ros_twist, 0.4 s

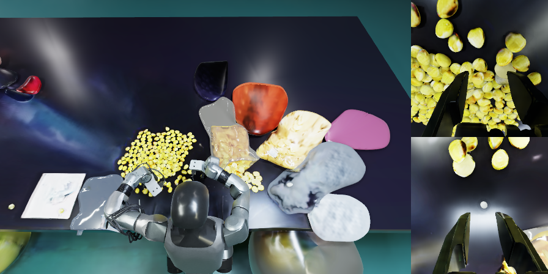R 307 -4 57, 2 30 -95, 99 -15 -3, 29. L 249 252 58, 9 -1 -100, -67 74 -7, 46. Camera -124 -47 1127, 53 3 -85, 5 -100 -1

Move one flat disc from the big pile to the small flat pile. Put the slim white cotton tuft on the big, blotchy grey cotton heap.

right_twist: {linear: {x: 0.002, y: -0.004, z: 0.002}, angular: {x: -0.01, y: 0.00, z: -0.01}}
right_gripper: {position: 0.028}
left_twist: {linear: {x: -0.009, y: 0.049, z: -0.008}, angular: {x: 0.15, y: -0.03, z: -0.33}}
left_gripper: {position: 0.046}
